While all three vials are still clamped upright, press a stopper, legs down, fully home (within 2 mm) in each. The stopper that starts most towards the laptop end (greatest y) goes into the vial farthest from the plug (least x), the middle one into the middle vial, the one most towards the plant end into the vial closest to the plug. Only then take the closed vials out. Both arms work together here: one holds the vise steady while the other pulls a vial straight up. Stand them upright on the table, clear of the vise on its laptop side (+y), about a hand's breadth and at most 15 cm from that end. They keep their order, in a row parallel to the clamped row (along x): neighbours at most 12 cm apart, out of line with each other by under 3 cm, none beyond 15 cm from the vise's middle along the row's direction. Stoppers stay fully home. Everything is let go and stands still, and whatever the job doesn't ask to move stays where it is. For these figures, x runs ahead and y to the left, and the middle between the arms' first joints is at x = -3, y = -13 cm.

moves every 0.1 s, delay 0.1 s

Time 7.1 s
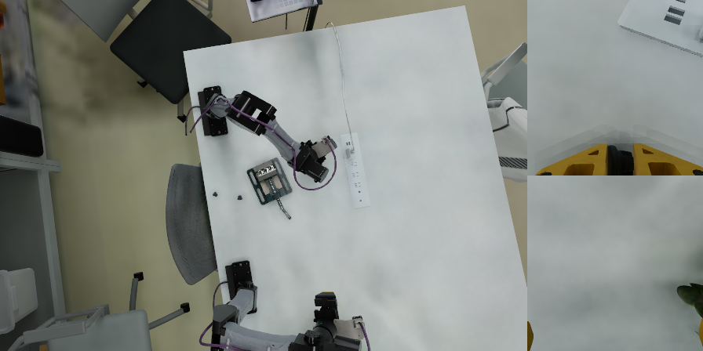C586 R552742165542590510518502402093 L559812301557572540557501418010

hold
hold
hold
L501499499499501500537
L501500499499501500537
L500500499500501500521
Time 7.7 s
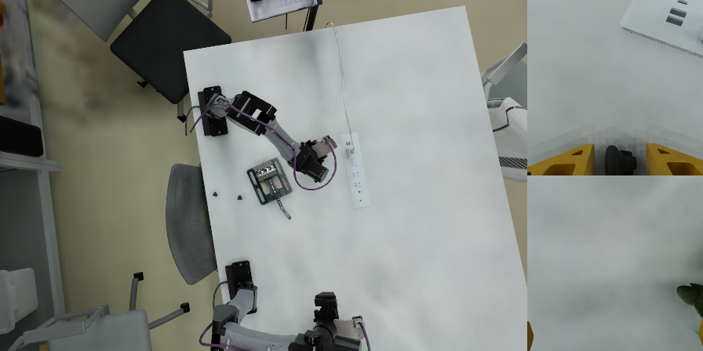C586 R552742165542590510518502402093 L559812301557572541557501418035

hold
hold
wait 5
L500488499
L500476499
L502461502499509508500
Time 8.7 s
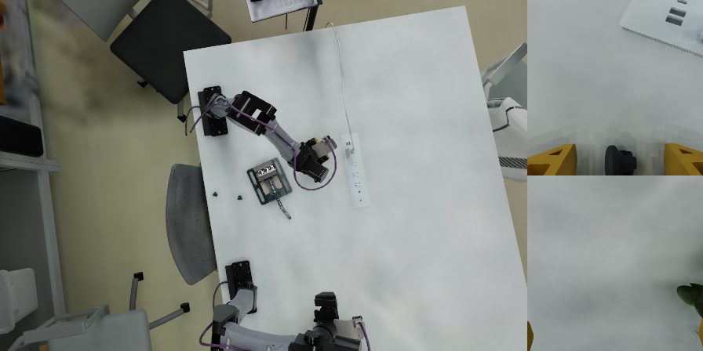C586 R552742165542590510518502402093 L559812302556572541557503418046

L504447504498518516500
L502452508495533522500
L498464510493544527500
L490485507493555526500
L485499499491563524500
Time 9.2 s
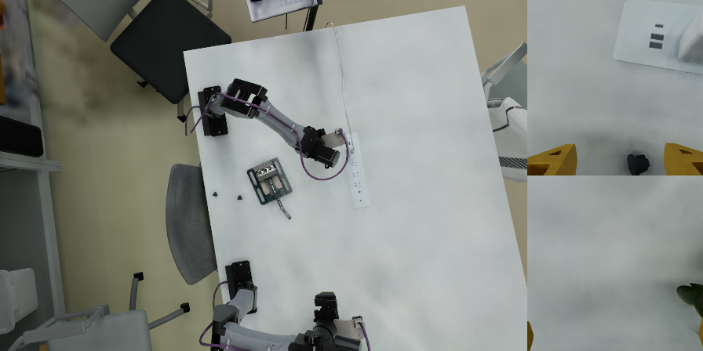C586 R552742165542590510518502402093 L562800306549584524531509405046

L483502491488568515500
L482499488485570506500
L484493485482570495500
L492486481479568485500
L497484479479560478500
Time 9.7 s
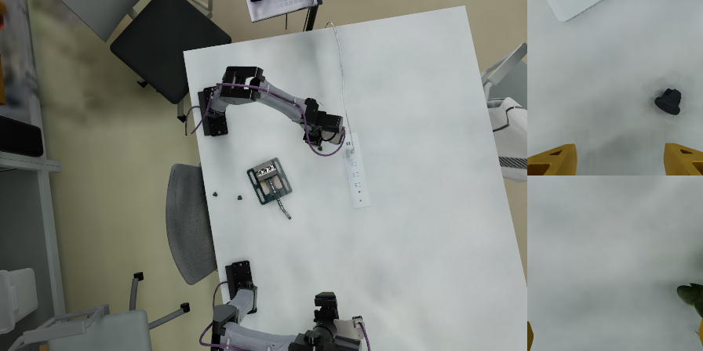C586 R552742165542590510518502402093 L555806312530593479453495412046

L499483478480552474500
L501487478483539476500
L503489480485529479500
L506486482488518483500
L505485486490511488500
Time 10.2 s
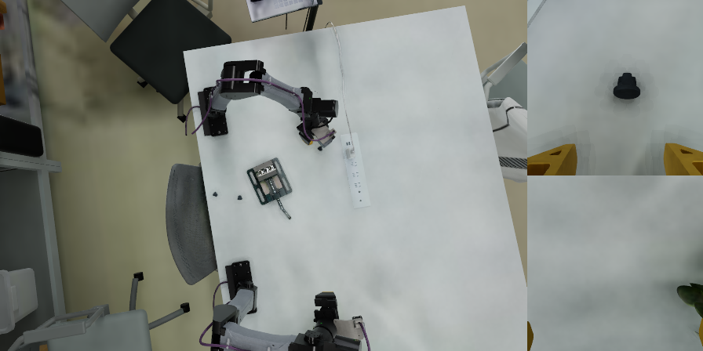C586 R552742165542590510518502402093 L553808308531583453420496441046

L504486489492507492500
L503487491493505494500
L502488492493504495500
L502488493493503495500
L501490494494502496500
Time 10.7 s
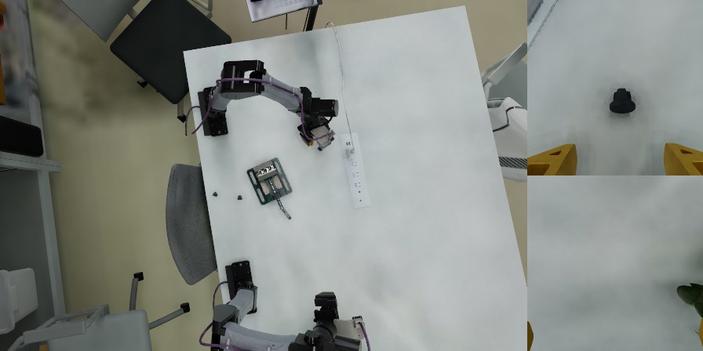C586 R552742165542590510518502402093 L554807307532580449417498445046

L500491496496501497500
L501491497497501498500
L502492498
L501496500
hold
